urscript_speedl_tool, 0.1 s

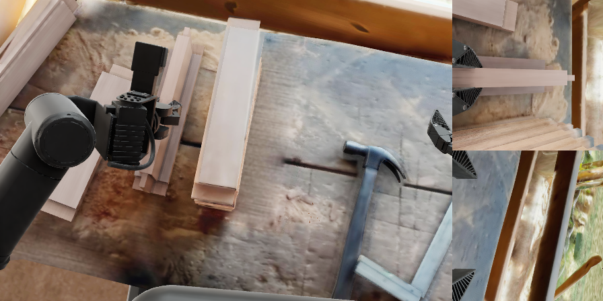R 425 764 263, -4 57 82, 100 -3 6, 108. L -117 837 288, 11 88 46, 97 -1 -23, 24. Camera 922, 0 97 23, 100 0 0

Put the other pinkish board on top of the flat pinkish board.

speedl(in_tool([0.000, 0.000, 0.000, 0.00, 0.00, 0.00]), a=5) # right
rq_move(0) # right
speedl(in_tool([0.000, 0.000, 0.000, 0.00, 0.00, 0.00]), a=5) # left
rq_move(254) # left
